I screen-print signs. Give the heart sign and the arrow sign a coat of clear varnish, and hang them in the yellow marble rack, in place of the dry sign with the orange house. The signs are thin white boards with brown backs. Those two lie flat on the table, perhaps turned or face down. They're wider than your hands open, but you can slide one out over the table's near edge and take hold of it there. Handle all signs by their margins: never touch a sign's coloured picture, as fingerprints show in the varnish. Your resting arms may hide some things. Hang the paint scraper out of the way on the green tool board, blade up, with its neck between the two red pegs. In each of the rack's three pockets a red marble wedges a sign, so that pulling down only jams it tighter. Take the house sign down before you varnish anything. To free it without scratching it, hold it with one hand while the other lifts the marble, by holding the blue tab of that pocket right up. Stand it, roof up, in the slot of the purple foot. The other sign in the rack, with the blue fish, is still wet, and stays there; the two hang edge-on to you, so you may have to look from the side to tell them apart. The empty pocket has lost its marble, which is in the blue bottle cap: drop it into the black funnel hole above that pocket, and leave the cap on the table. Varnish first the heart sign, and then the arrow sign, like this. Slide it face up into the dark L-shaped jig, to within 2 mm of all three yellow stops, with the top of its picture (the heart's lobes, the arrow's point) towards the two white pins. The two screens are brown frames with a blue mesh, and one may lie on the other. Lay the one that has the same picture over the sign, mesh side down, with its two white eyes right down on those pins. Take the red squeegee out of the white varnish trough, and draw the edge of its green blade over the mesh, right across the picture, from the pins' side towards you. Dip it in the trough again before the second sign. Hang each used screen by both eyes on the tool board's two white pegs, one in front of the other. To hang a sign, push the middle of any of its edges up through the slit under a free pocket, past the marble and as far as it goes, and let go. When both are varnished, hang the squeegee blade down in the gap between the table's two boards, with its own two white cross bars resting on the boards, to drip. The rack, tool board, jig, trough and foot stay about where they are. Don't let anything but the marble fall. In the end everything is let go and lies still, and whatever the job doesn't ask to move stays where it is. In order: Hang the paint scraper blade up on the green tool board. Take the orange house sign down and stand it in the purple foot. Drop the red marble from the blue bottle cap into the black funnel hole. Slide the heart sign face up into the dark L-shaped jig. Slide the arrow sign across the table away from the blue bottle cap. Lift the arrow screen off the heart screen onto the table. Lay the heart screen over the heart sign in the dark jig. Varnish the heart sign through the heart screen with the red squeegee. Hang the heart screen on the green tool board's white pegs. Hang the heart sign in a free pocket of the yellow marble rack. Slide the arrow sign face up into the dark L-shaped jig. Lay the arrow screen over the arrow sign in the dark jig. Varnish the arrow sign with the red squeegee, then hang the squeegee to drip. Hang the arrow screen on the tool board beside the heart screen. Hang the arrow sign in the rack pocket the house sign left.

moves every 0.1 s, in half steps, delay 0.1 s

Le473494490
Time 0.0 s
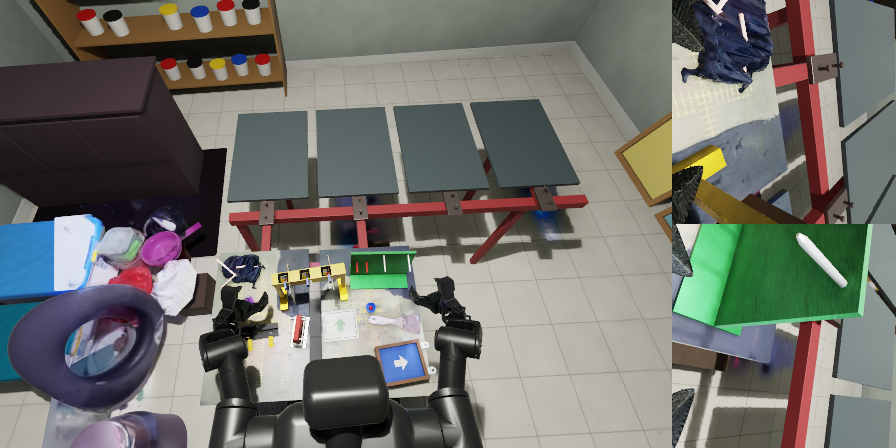C561 R575815358474561575595502531095e570771229 L415814353521559578597496476095e429773225

Le443488483
L498504496e431482480
L501504494e431478482
L500504496e431474484
L500504496e433470488
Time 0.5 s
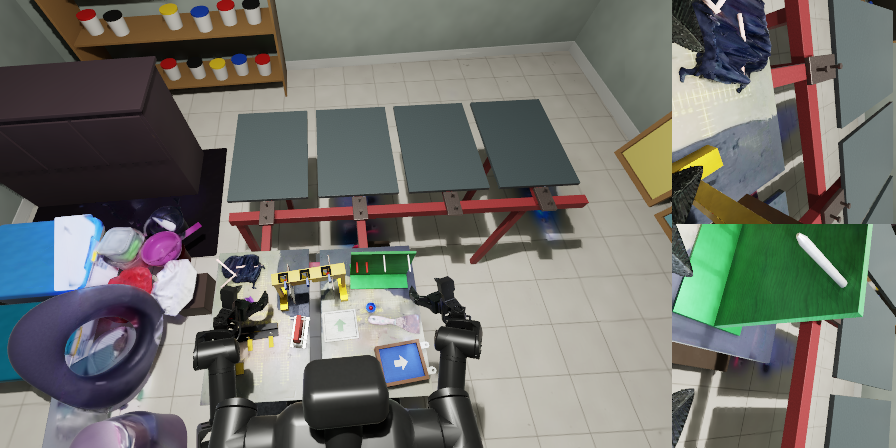C561 R575815358474561575595502531095e570771229 L415814354521558579597495477095e417769222

L500506496e435468490
L499508494e434464492
L498508496e436462497
L498508496e438460501
L501508494e440456503
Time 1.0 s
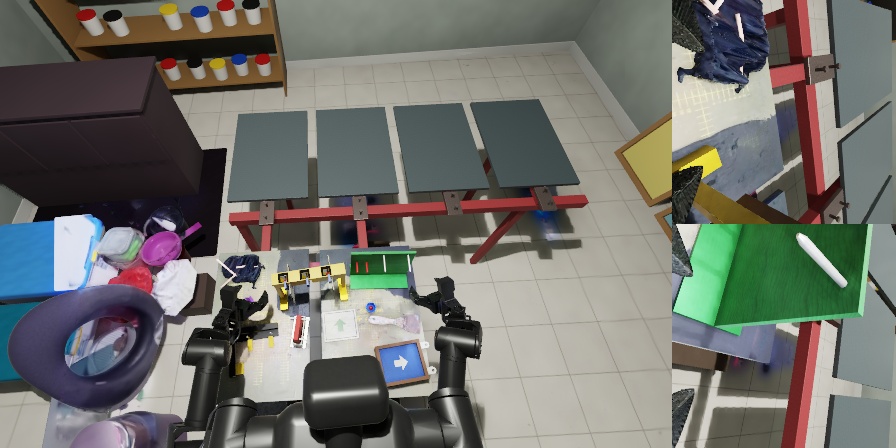C561 R575815358474561575595502531095e570771229 L415813354521558579597496477095e400761220

L499508494e441454507
L499508494e445452511
L498508496e446450516
L498508496e450450518
L500508496e454448522
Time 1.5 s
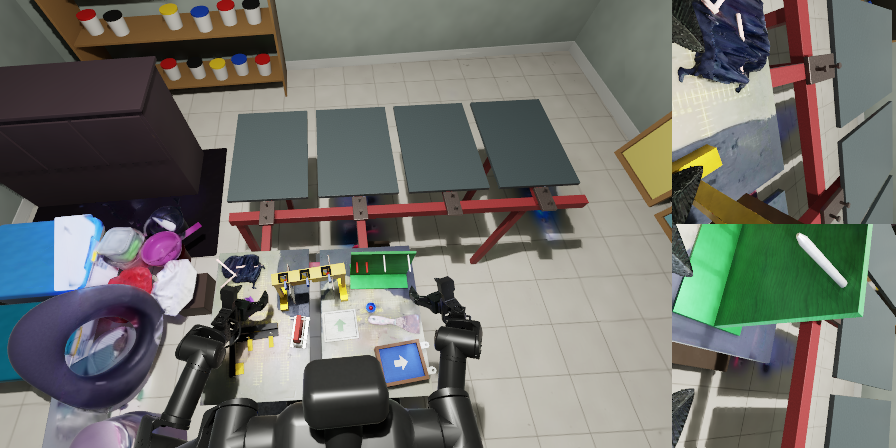C561 R575815358474561575595502531095e570771229 L415814354522558579597496477095e386749223

L500504498e458446527
L498504498e459446531
L498504498e463444533
L498504498e467444537
L498504498e473444540
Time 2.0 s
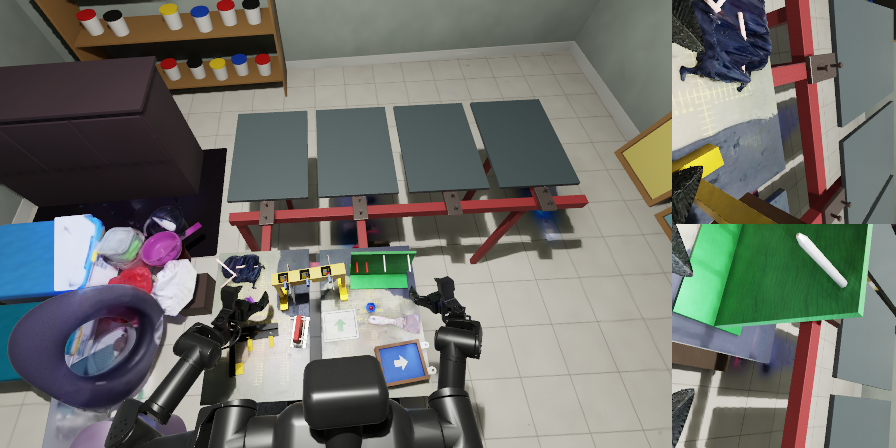C561 R575815358474561575595502531095e570771229 L415814353522558578597495477095e376736230

L496502500e476444544
Le480446546
L496500502e486448549
L496498504e490454547
L496494506e494458544
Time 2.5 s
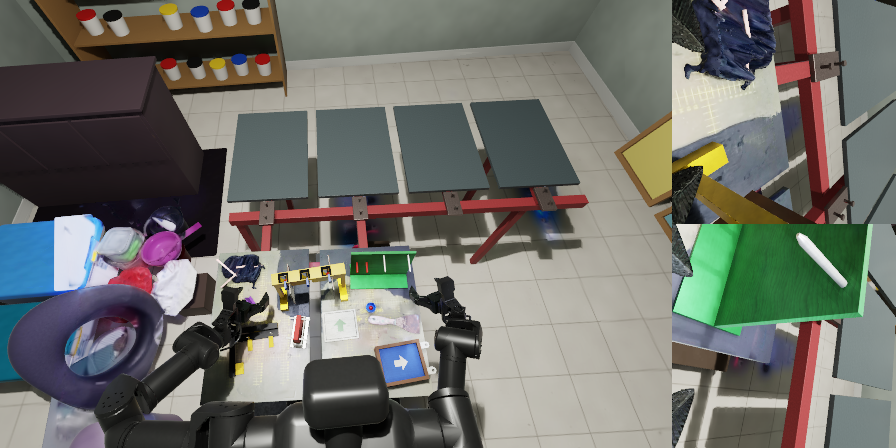C561 R575815358474561575595502531095e570771229 L416815352522559578597495476095e371723241

L493492507e497466534
L493492507
L493492507
L494496505
L494500501
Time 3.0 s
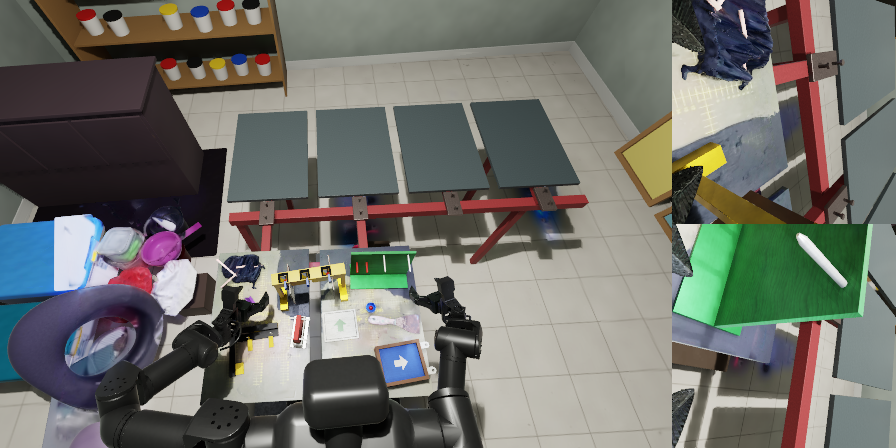C561 R575815358474561575595502531095e570771229 L416814353522559578597496476095e370718246

hold
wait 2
Re529492494
Re557484489
R504502496e571478486
R502504494e571474490
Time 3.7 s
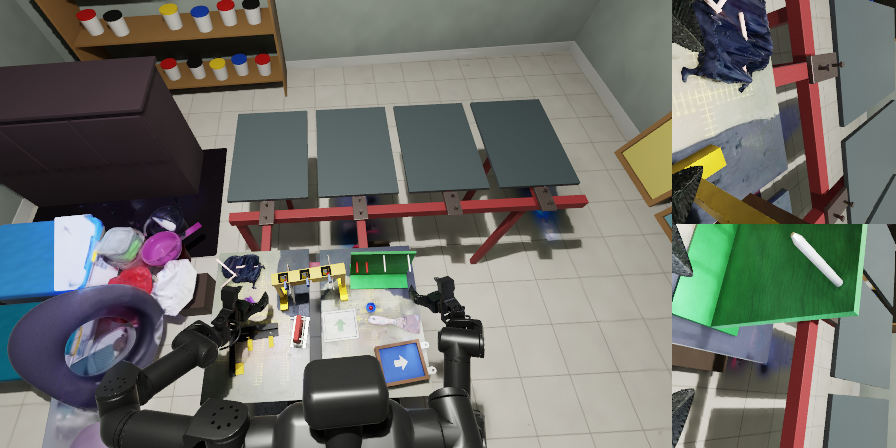C561 R575815359474560576595503531095e577769228 L415814353522559578597496476095e370718246

R502504494e571470492
R502504496e569468496
R504506496e568464500
R504506496e566462502
R504506494e564458505
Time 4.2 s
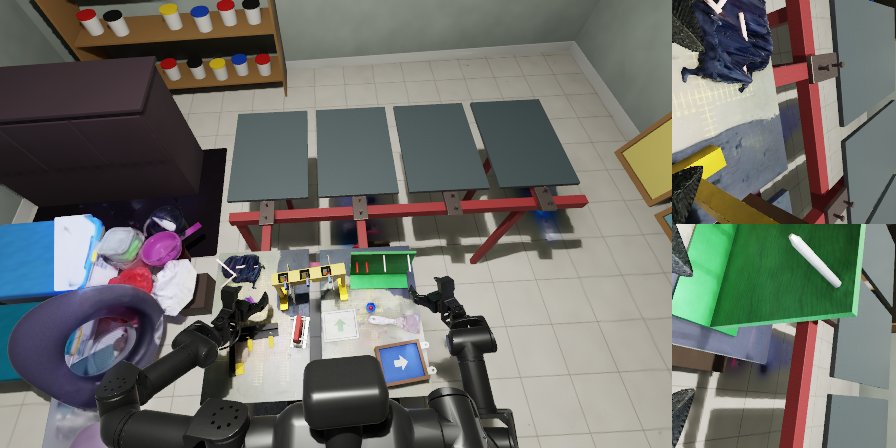C561 R575815359474560576595503531095e593762227 L415814353522559578597496476095e370718246

R502506494e561456509
R502506494e559454511
R504506494e557452517
R504506496e554448521
R504506496e552446524
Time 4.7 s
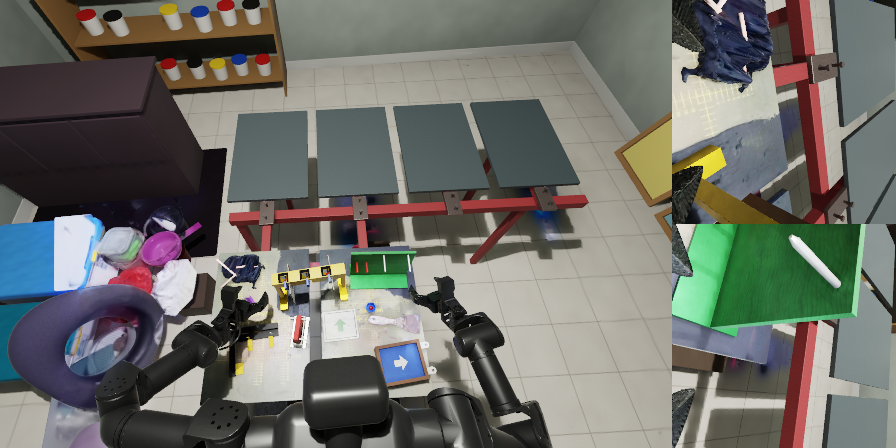C561 R575815359474560576595503531095e608751230 L415814353522559578597496476095e370718246

R504506496e548446526
R504504498e544446530
R504504496e539444533
R504504498e535444537
R504504498e531442541
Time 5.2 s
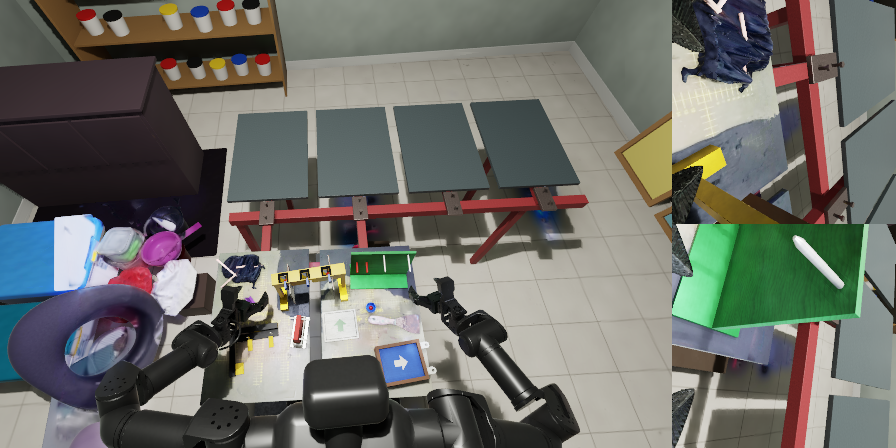C561 R574815358474560575595503531095e619736238 L415814353522559578597496476095e370718246

R504502500e526442544
R506500501e522442548
R506498502e518442550
R508496505e514444551
R507492509e508450551
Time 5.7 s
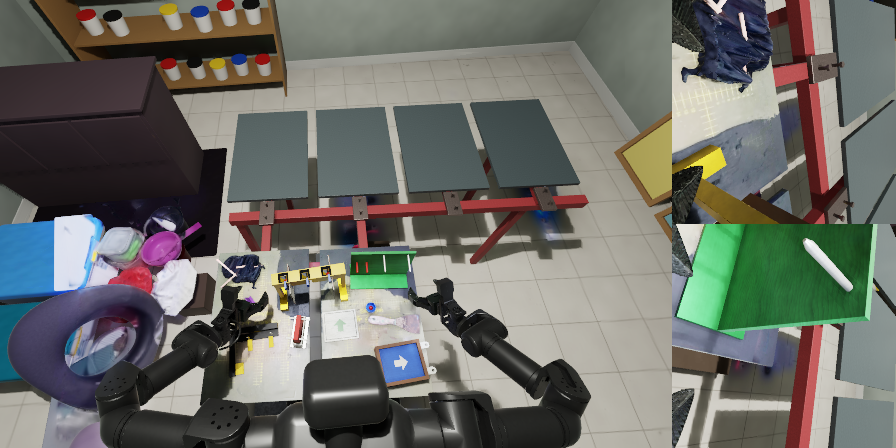C561 R574817356473561574595503531095e624723249 L415814353522559578597496476095e370718246

R509488513e504454549
R507484515e501468534
R506482519
R505486514
R504496504
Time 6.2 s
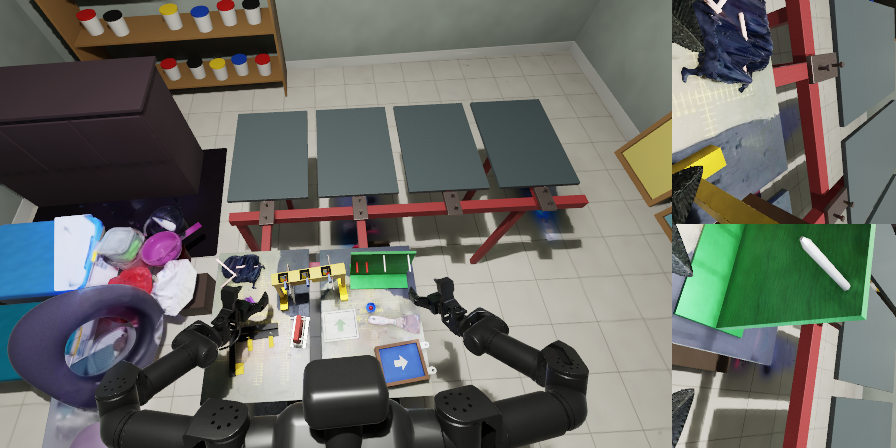C561 R575816358474561575595502532095e625716256 L415814353522559578597496476095e370717246

hold
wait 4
R502488482 L502488482
R503476464 L503476464
R497466436496496498500 L508466434496502502500
R491462417492494495500 L511462413492504503500
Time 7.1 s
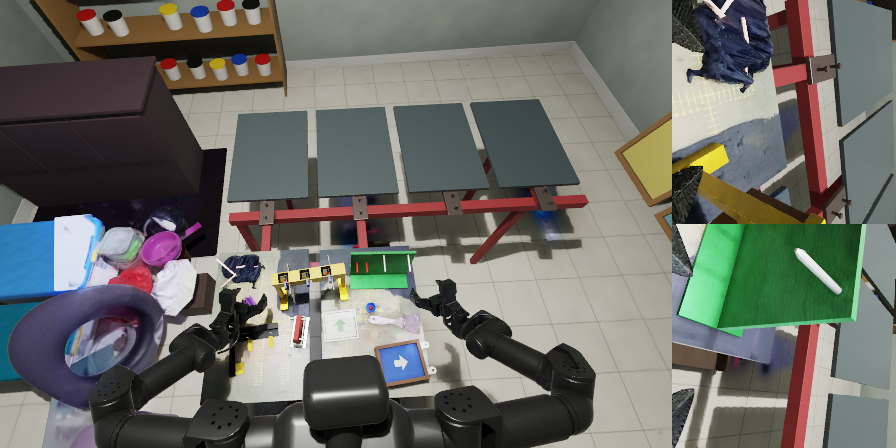C561 R575812353474561575595502532095e627712253 L415811348521559578597497476095e369714242

R478464406489488493500 L513466399486506505500
R468468403483482491500 L515472395481508506500
R460470404481480488500 L517472395479510510500
R455464412483480489500 L517472399479510510500
R453468412481480488500 L517472399477510510500
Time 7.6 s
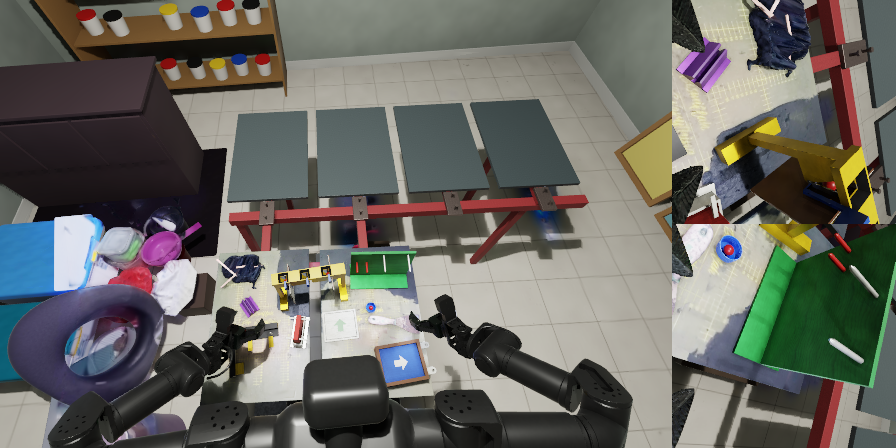C561 R568805329471573562590500544095e630699242 L417804322521572566596499471095e367699227

R455468412481480488500 L515474397477510510500
R458468424485480491500 L516472411481510508500
R464472433487482493500 L513478417483508509500
R472480451491488493500 L509484437487506507500
R477484464492490495500 L508490455490506505500
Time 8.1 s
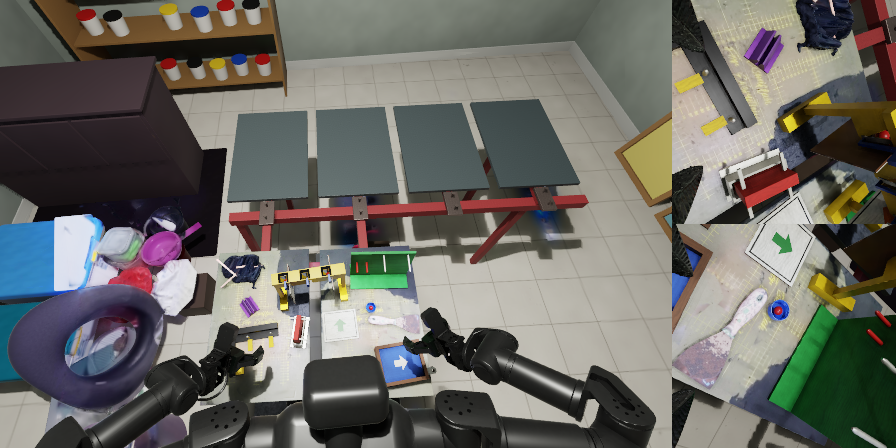C561 R559799308470584544582500557095e630692237 L420799299519584551593501464095e369687215

R484490479496492498500 L506494472494504503500
R489492489 L506496482496502502500
R495496494 L503498488
L502498496
hold
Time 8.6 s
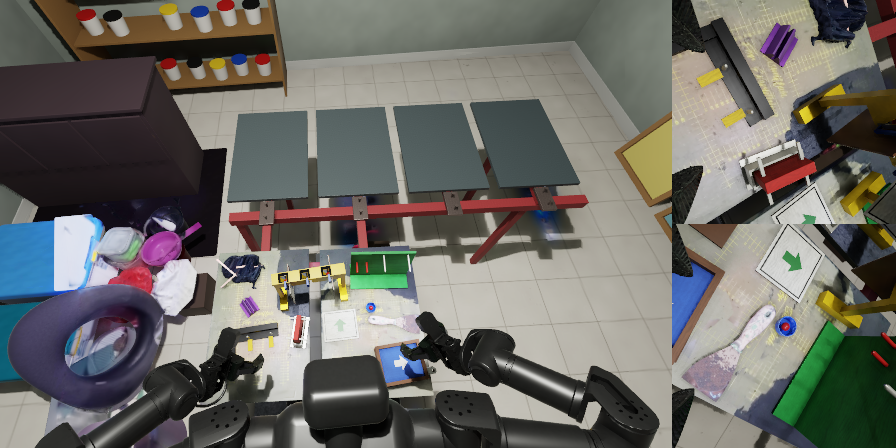C561 R556798304469586541580500560095e630691237 L420798293518587547593501462095e370683213

hold
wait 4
R496512506496514504460
R491522513493528507460
R478540518489544515460
R474552522486554519468
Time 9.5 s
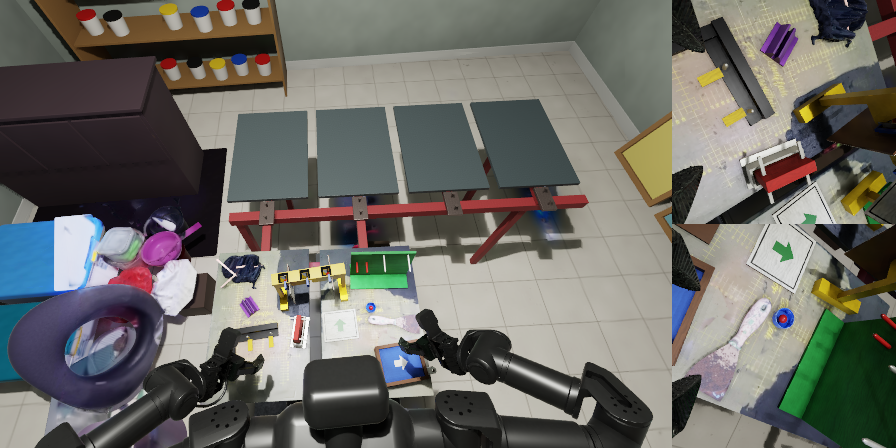C561 R555800306472586543588504548068e630695240 L421797293518587546592501462095e370683213

R468560523482558519484
R466562525480560518492
R464556527481560516500
R466552525481560514500
R466544521481560514500
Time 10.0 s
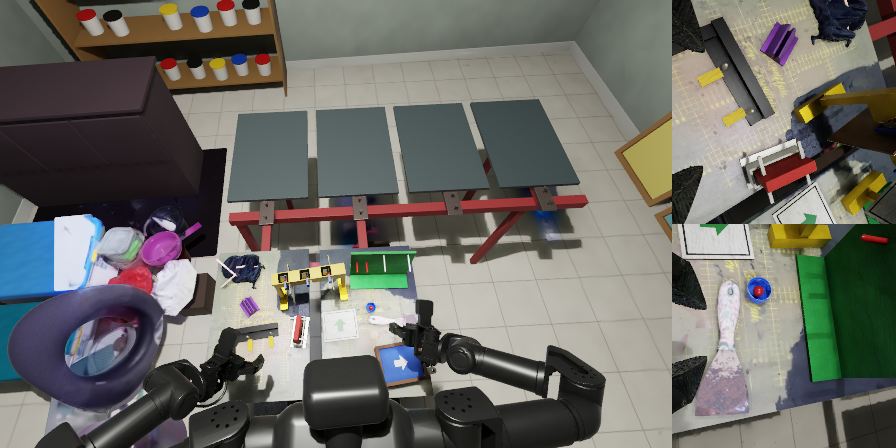C561 R550813315484589543597521492045e627712252 L421797293518587546592501462095e370683213

R471538516479560512500
R475530512479560512500
R477522514481560514500
R481520510481560514500
R483516509481560512500
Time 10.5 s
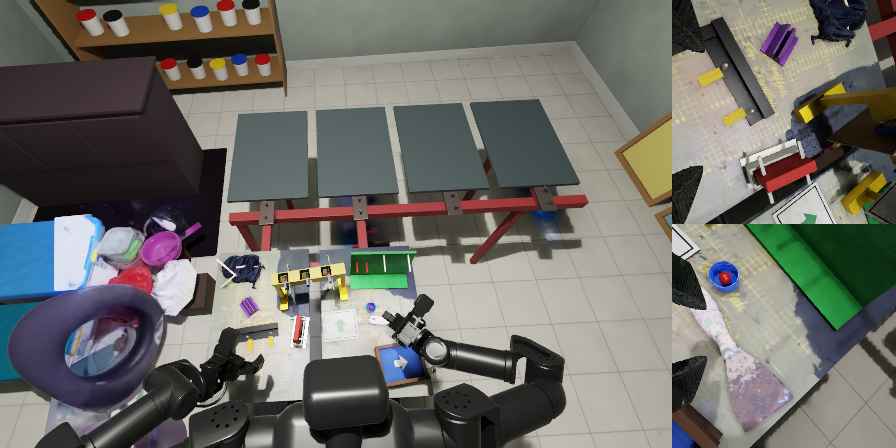C561 R546821319496595532574524437045e619728262 L421797293518587546592501462095e370683213

R483514507479560514500
R483512507479560516500
R487510511479558514500
R487510511477560514500
R487508513477558514500
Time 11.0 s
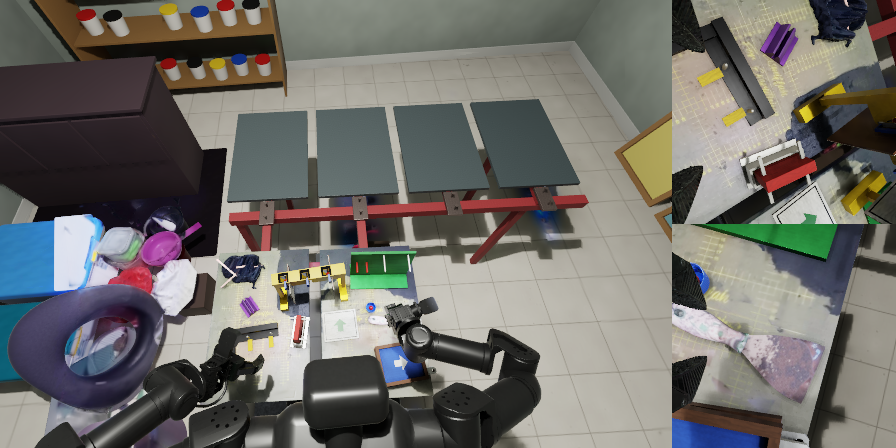C561 R545824321498599514526514405045e610739267 L421797293518587546592501462095e370683213

R487508511479554514500
R489520509485540511500
R490534505489526507500
R494532499494512503500
R494522499
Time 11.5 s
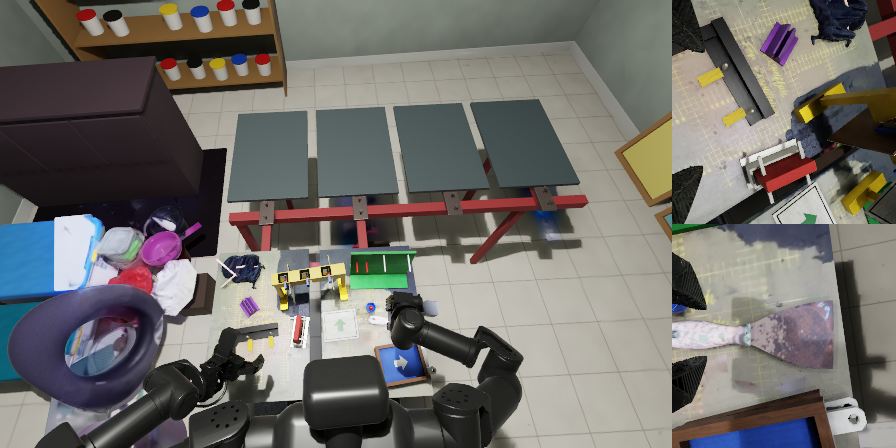C561 R543829323492600501490501400045e602747269 L421797293518587546592501462095e370683213

R496512500
R496504500
hold
hold
R498516498
R498532498
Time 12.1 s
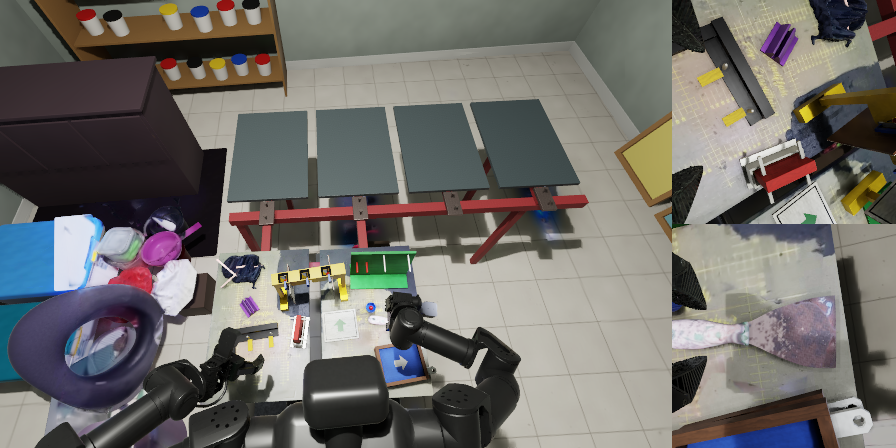C561 R543831323492600501490500401045e601748268 L421797293518587546592501462095e370683213

R499540494
R496540496
R496530498
R496520498
R498508500
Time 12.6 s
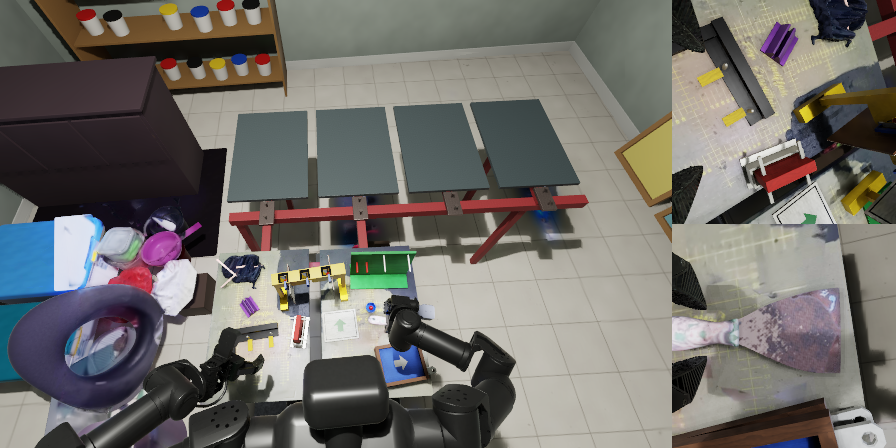C561 R542839323492600501490500401045e599751267 L421797293518587546592501462095e370683213

hold
hold
hold
R498502500500498500473
R500502500500498500474
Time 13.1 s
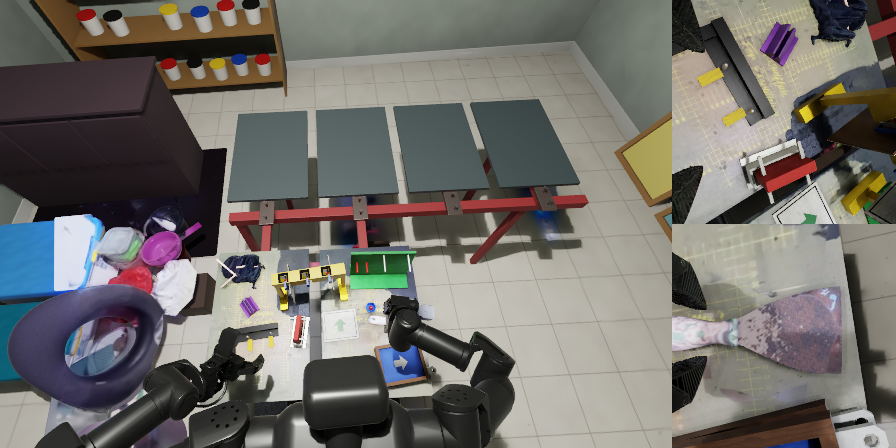C561 R542840323491600501490500401042e598751267 L421797293518587546592501462095e370683213

R500500498500500500479
R500500500500500500492
R500500500500500500492
R500500500500500500492
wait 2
R502476500
R502452500502498500490
R501442508518486504490
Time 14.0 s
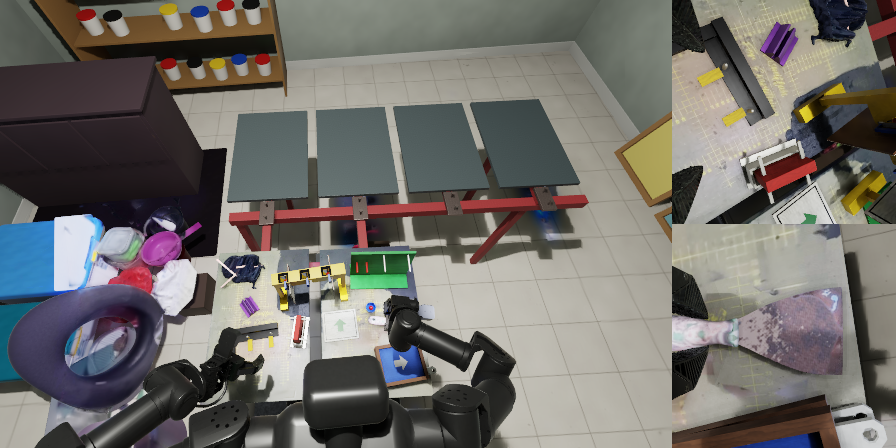C561 R542837322491600500490499400027e600750266 L421797293518587546592501462095e370683213

R503442512530474505490
R509456507538464503490
R509466507544458502490
R512478497543456494490
R512484497541454485490
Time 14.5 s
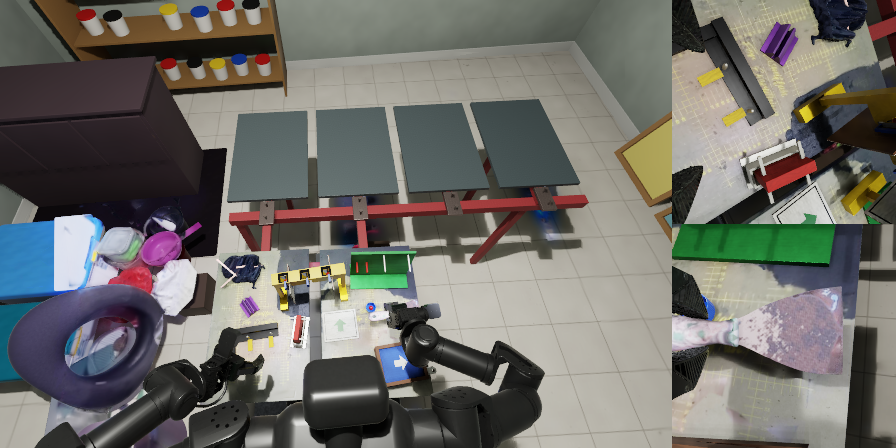C561 R541825327484594529518532407027e612742258 L421797293518587546592501462095e370683213

R507492493540454481490
R506492495540456477490
R505496492539458471490
R501496492539460469490
R494496496537464465490
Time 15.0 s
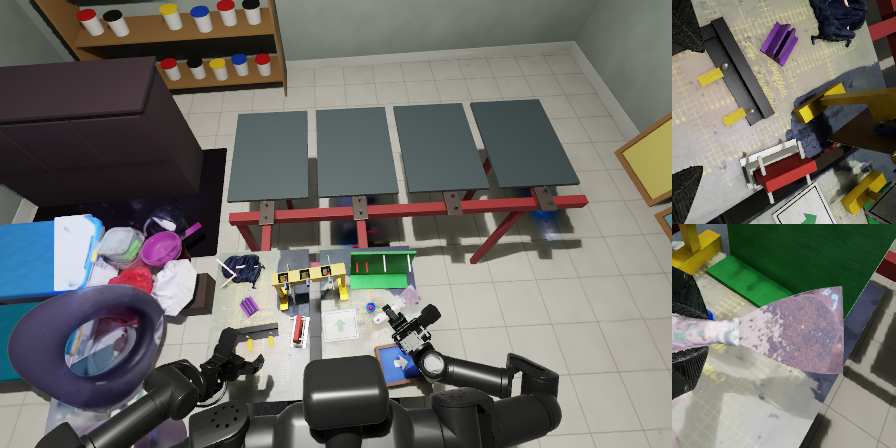C561 R542820328484580558559555441027e618735252 L421797293518587546592501462095e370683213

R490496499539466463490
R475492508539472461490
R473490514540476459490
R454484526542480459490
R449482536542484455490
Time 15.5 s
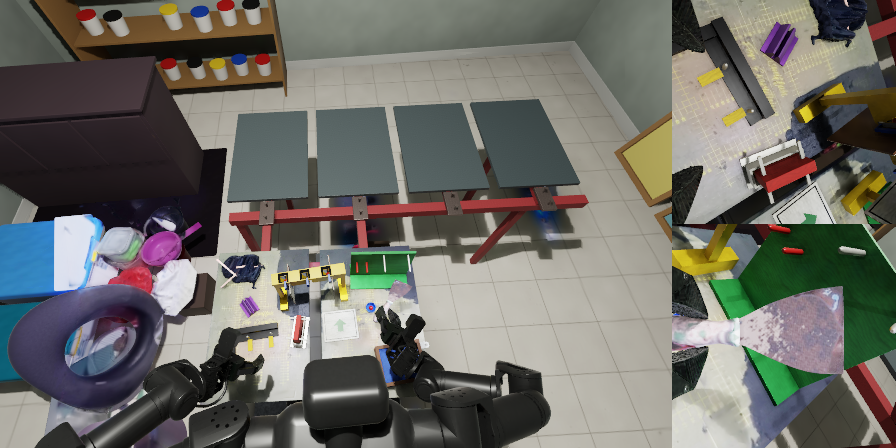C561 R538816331491558581589541480027e613743253 L421797293518587546592501462095e370683213

R428478548542486455490
R419474557542488453490
R422472564537490461490
R430474564531492466490
R459484561520496482490
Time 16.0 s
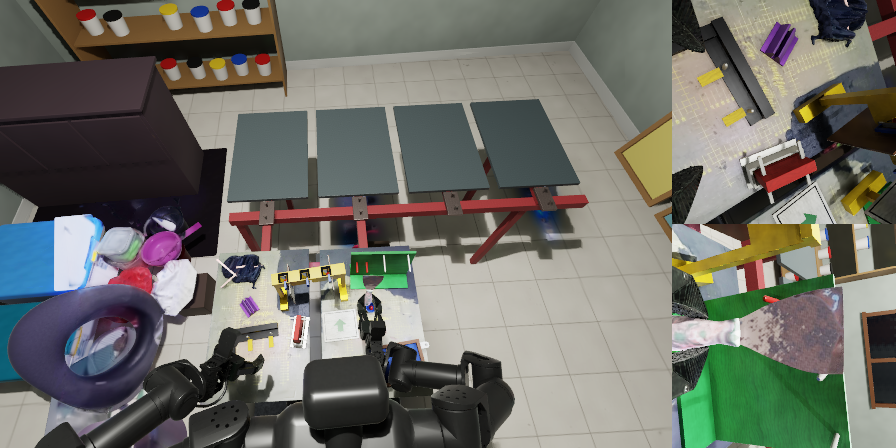C561 R522811344499528596600506499027e597755260 L421797293518587546592501462095e370683213

R477490556508498495490
R497494540
R498490528
R499496512e497504494
R499496506e499504492
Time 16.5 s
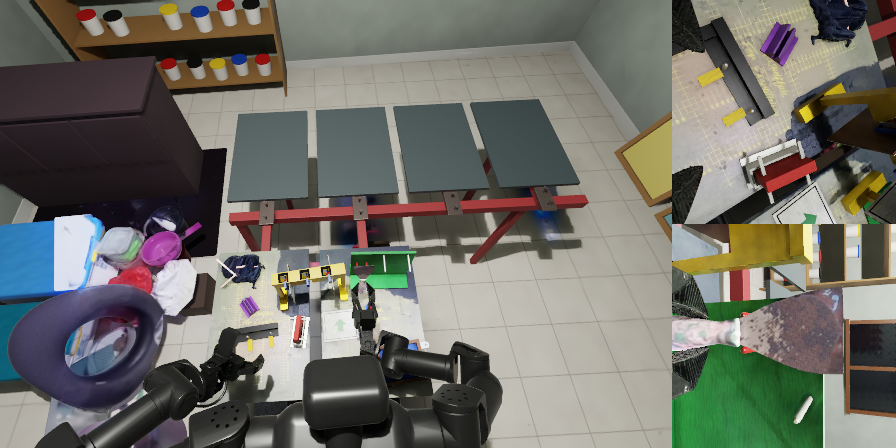C561 R518810354499523597600500501027e591757265 L421797293518587546592501462095e370683213

hold
hold
R498496502
R498496502
R498496502
R498496500
R498496500
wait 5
R501500514
R502502528
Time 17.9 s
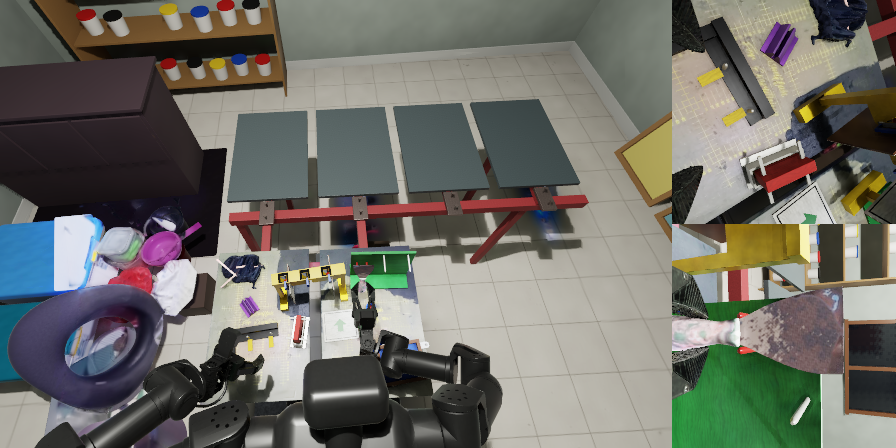C561 R518809354499522597600500501027e590758265 L421797293518587546592501462095e370683213

R501500536
R501500536
R499500536
R501500536
R500506524
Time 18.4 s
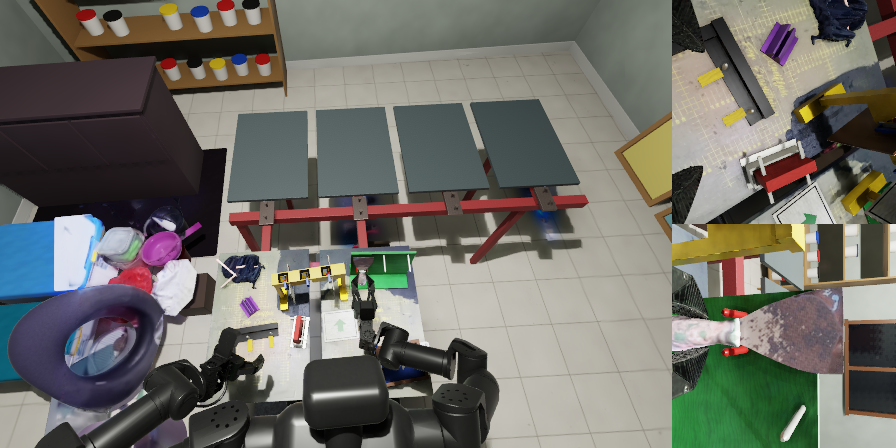C561 R518809362499522597600500501027e588758267 L421797293518587546592501462095e370683213

R501514514
R500522504
R500524500
R500522498
R498518500
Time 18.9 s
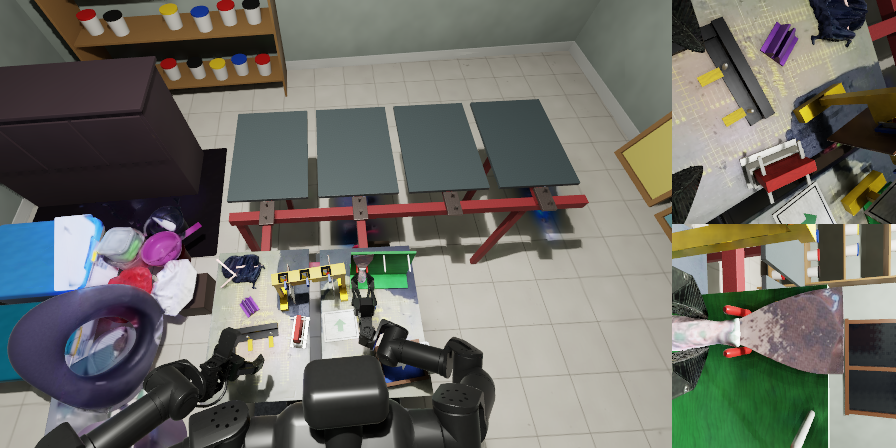C561 R518813365499522598600500501027e586759268 L421797293518587546592501462095e370683213

R498510500
R498504498
hold
hold
R500502500500500500523 L498502504501512506460
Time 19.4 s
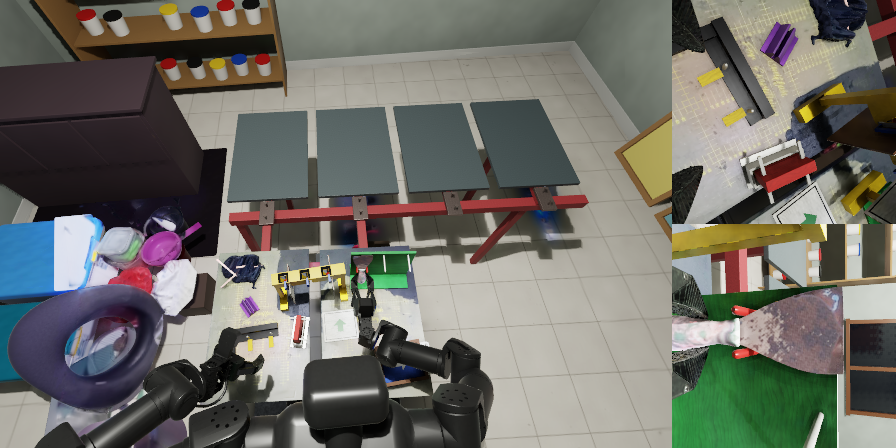C561 R518815365499522597600500501027e585759268 L421797293518587546592501462095e370683213

R500502500500500500523 L497502510505524512460
R500502500500500500519 L499502516508540523460
R500502500500500500508 L498502518512550529460
R501502484 L504500518512554529471
R501502470 L503502512510554529481
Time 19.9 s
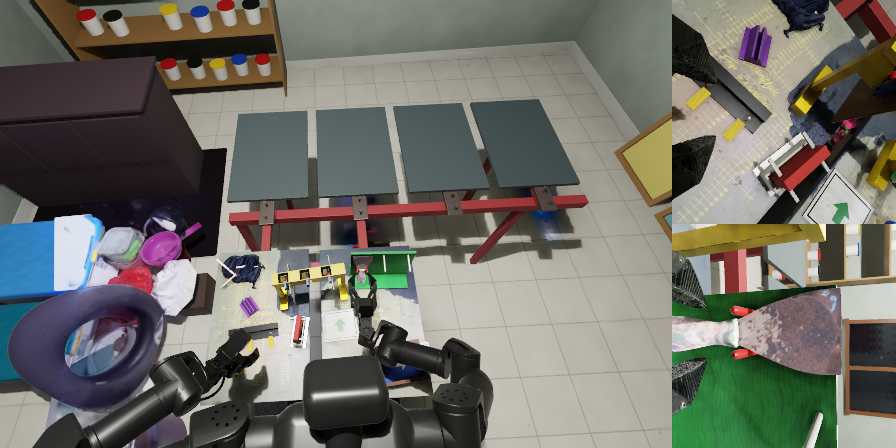C561 R518814365499522598600500501048e585759267 L420798296517587547574520435044e369685217

R502506450 L503502508510556529491
R503508440 L502502502510556529500
R493486441492494501500 L504504500510556529500
R484460446486490503500 L504504500512554529500
R473422468475482506500 L508504501512554529500
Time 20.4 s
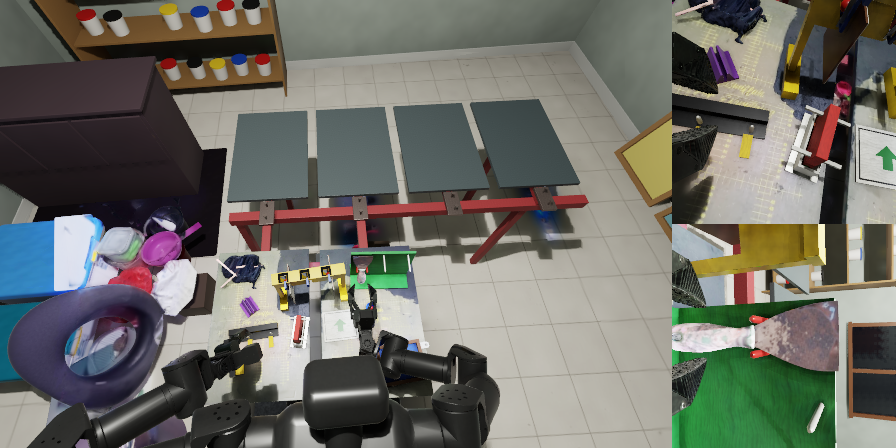C561 R517812353497525597600501503048e590757265 L420798300517586548524543413031e369684221

R461404483465476509500 L510506499512554529500
R452384494461470513500 L514508503514552529500
R446382493459468515500 L518512506513552531500
R444378497459468515500 L525514510515552531500
R442380499459466515500 L531516515515550531500
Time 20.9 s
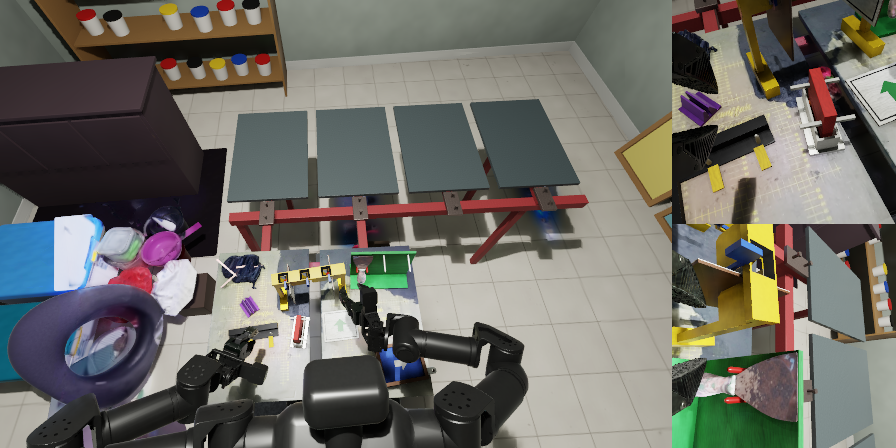C561 R504792345471558576596516524048e605740274 L423798303517584552467554423031e368686227

R446396503463468515500 L542520520517548534500
R449418506463470513500 L552518526523546532500
R458472517475480508500 L566522528527544532500
R463502533492492503500 L574526528527542532500
R470532518 L590526532534536531500
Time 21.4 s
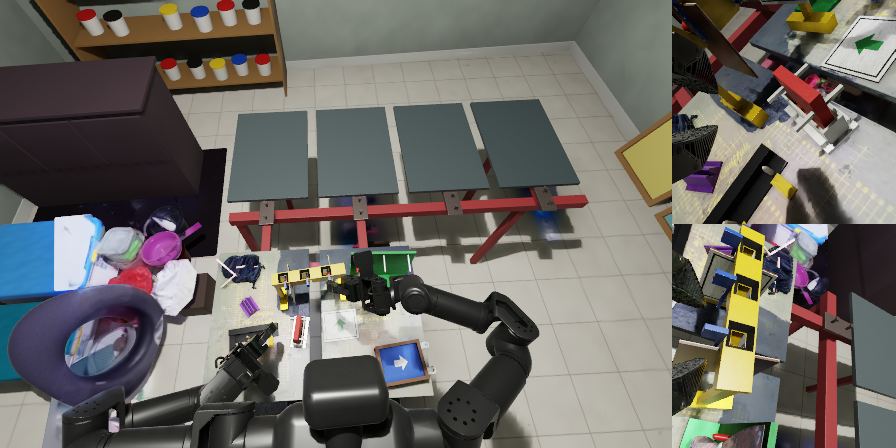C561 R491776345449574545585536538048e604725287 L436801311516576563423549460031e368705233

R473532514 L595522540541532532500
R483526509 L606526533544524528500
R490522503 L605522537550516528500
R494514499 L609522535550506528500
R498508498 L607522537550498530500
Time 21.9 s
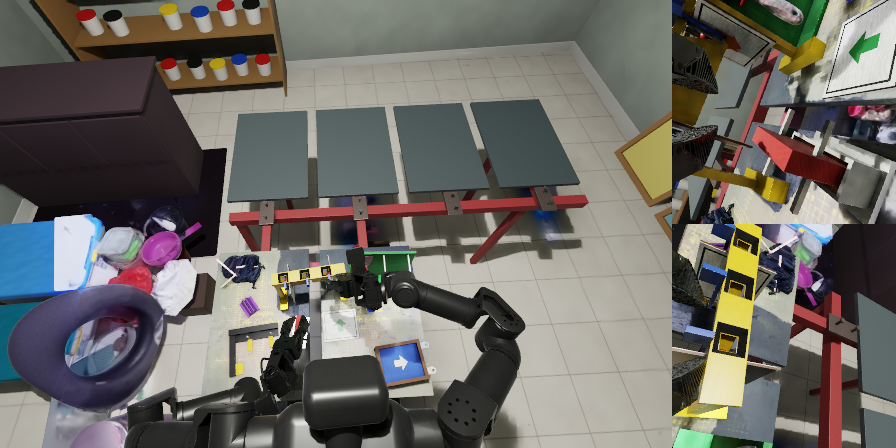C561 R487781348449574544585536538048e598728290 L461803323514547587405532498031e381741235

R500504498 L609518537545488532500
R500504498 L607516539543478534500
R500504498 L601508541537474531500
R500504498 L591510538530472531500
R500504498 L550506544517484517500
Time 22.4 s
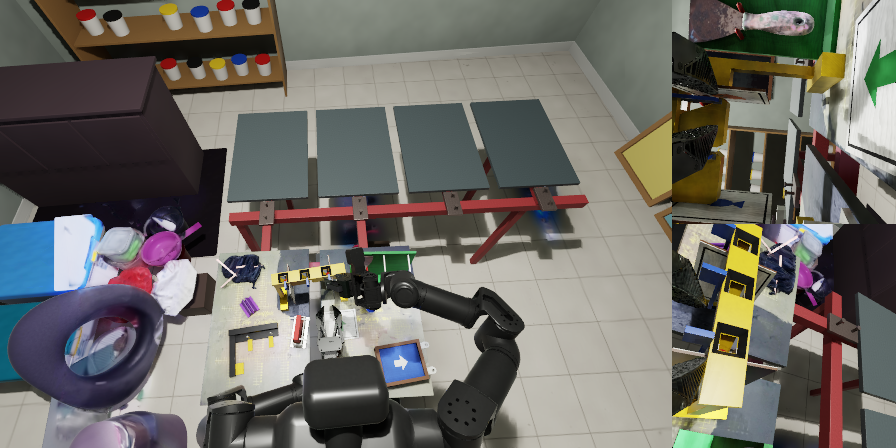C561 R486781348449574543585536538048e598728290 L487805332490510599401505489031e416769241

R500504498 L514506551505496506500
R500504498 L486504551e502492544
L490498547e500490544
L497494536
L498498524
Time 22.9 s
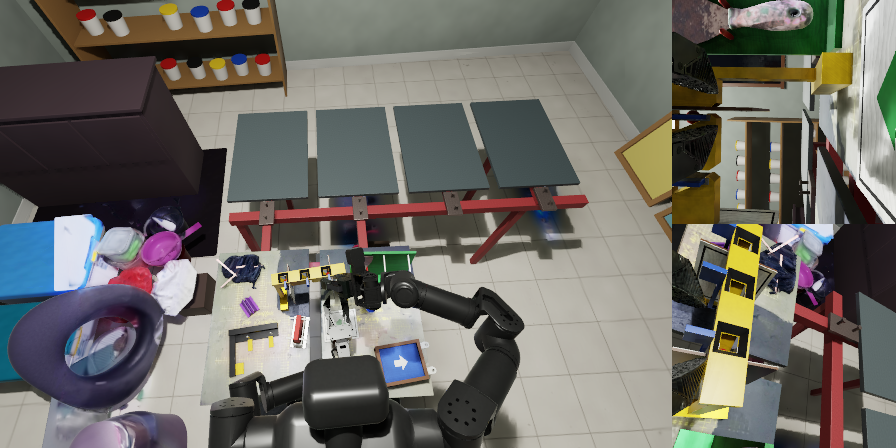C561 R487782348449574543585536538048e598728290 L490806343485505599401500485031e428771249

L499500512
L498498506
hold
hold
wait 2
R500502500500500502460 L498498504500500500469
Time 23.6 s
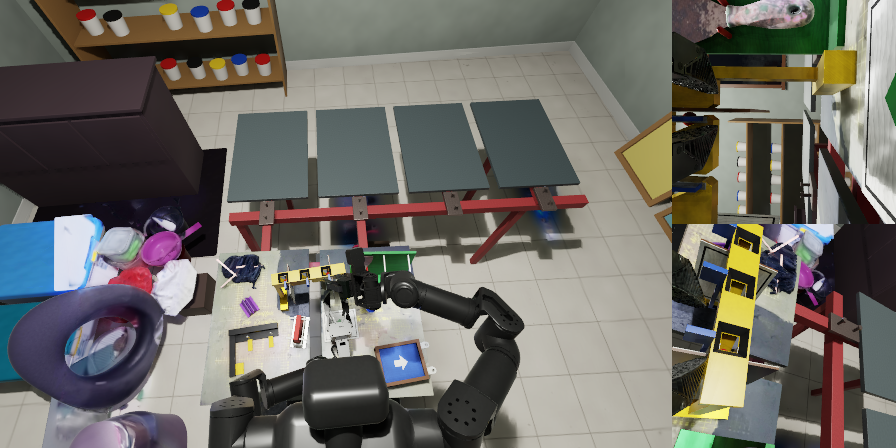C561 R486782348449575543585536538048e598728290 L490806345485505599401500485031e429771250

R500504498500500502460 L498496504500500500469
R504504500500502500467 L500496502500500500478
R504500502502500500485
R500498502502500500492
R500500502500500500492
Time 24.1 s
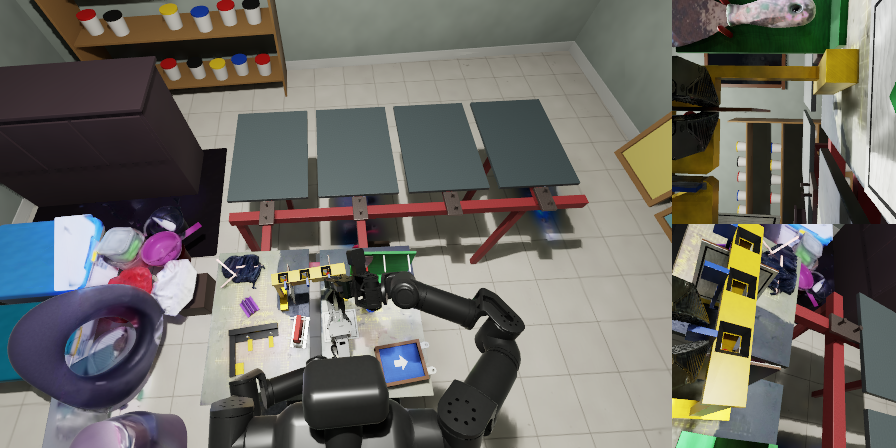C561 R486782348448574543585537538016e599728290 L490806345485505599401500485004e428771250

R502490500500500498492
R502480502
R500472502
R500472502
R500476502 Le497496514
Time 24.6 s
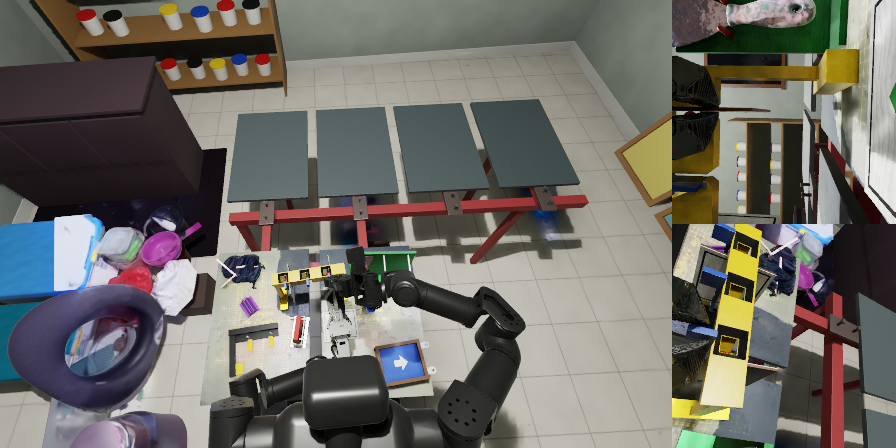C561 R487779348449575543585537538016e598727290 L490806345485505599401500485004e428771251

R500478502 Le497496514
R500484502
R500490502
R500494500 L500504498
R500494502
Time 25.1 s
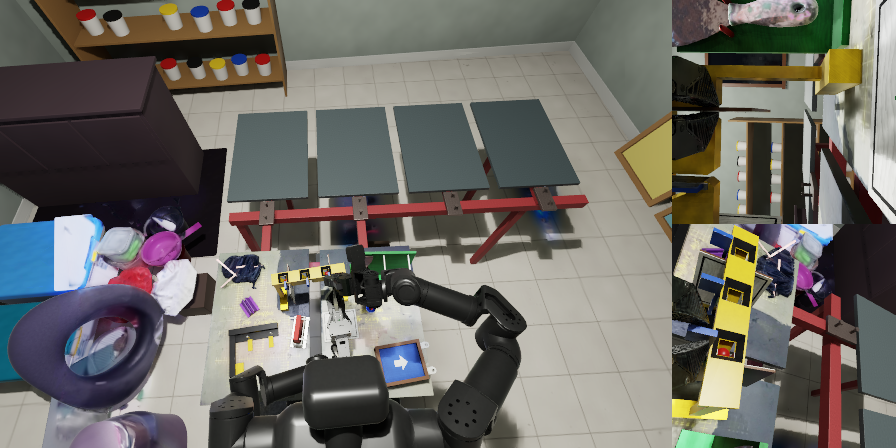C561 R487777348449575543585536538016e598726291 L490806345485505599401500485004e428770252

R500494502
R500494502
R500494502
R500494502
R500494502 L501510492490500499497
R500494502 L501520486480500498497
R500494502 L504520480474500496497
R500494502 L504516478474500496497
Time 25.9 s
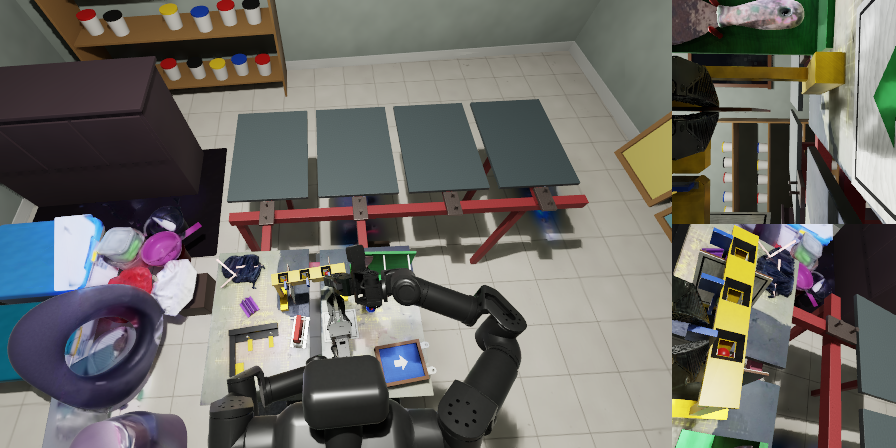C561 R487777348449575543585536538016e598726291 L490809343485514598401499485004e426770252

R500494502 L507494460470500493497
R500494502 L509478445464500493497
R500494502 L513464437463500491497
R500494502 L511460437462500493497
R500494502 L511460441463502489497
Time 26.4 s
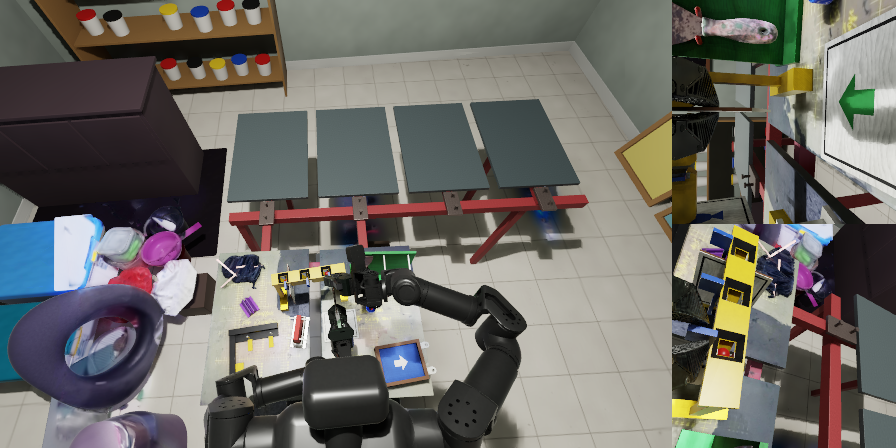C561 R487777348449575543585536538016e598726291 L492808331486545588401499485004e419768251

R500494502 L511460445463502483497
R500494502 L501470466471502463497
R500494502 L495480488478502446497e429480458
R500494502 L479490490481500440497e408466444
R500494502 L477488486483500438497
